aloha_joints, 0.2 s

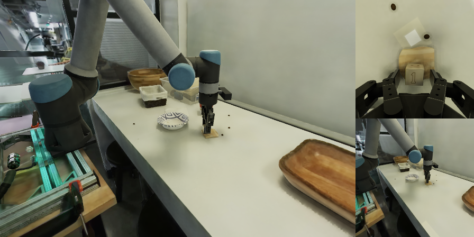R joints -224 -65 118 -143 -90 -6, 463 -265 38, 0 0 -100, -62 -79 0, 51. Camera -59 -671 395, 59 67 -44, 74 -67 -2
[-3.913, -1.129, 2.057, -2.498, -1.575, -0.107, 0.60]

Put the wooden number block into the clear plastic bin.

[-3.913, -1.129, 2.057, -2.498, -1.575, -0.107, 0.13]
